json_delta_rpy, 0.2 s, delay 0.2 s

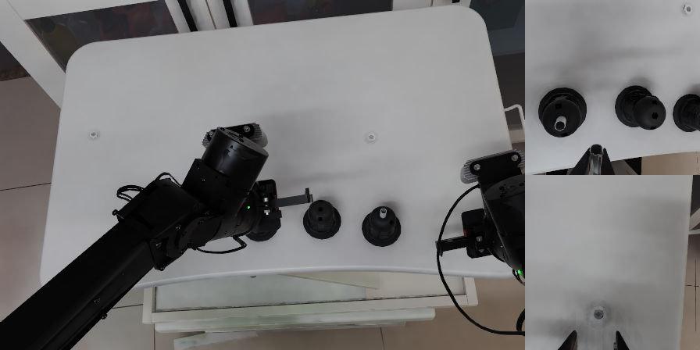R 292 -171 41, 56 12 -82, 21 -98 0, 24. L 282 120 113, 40 -23 -89, 3 -96 26, 7. Camera 0 11 849, 40 14 -90, 5 -99 -13

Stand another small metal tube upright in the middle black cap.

{"right": {"grip": 0.28}, "left": {"position": {"x": -2.4, "y": -12.1, "z": -1.3}, "rotation": {"roll": -2.5, "pitch": -7.0, "yaw": 0.1}, "grip": 0.00}}
